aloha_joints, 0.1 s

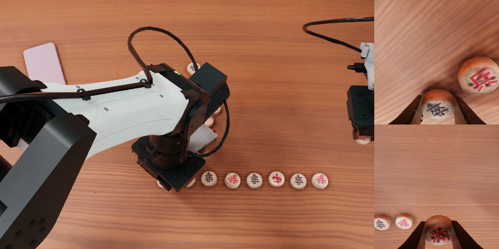R joints -2 96 66 -60 -1 -2, 288 -261 85, -1 1 -100, -3 -100 -1, 23. L joints -40 110 65 -52 0 3, 232 61 16, -8 9 -99, -67 -74 -1, 24. Camera -7 20 707, 44 1 -90, 1 -100 0
[-0.700, 1.921, 1.130, -0.900, -0.008, 0.055, 0.26, -0.038, 1.680, 1.144, -1.040, -0.011, -0.026, 0.25]

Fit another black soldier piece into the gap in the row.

[-0.700, 1.922, 1.137, -0.906, -0.007, 0.055, 0.42, -0.038, 1.680, 1.144, -1.040, -0.011, -0.026, 0.00]
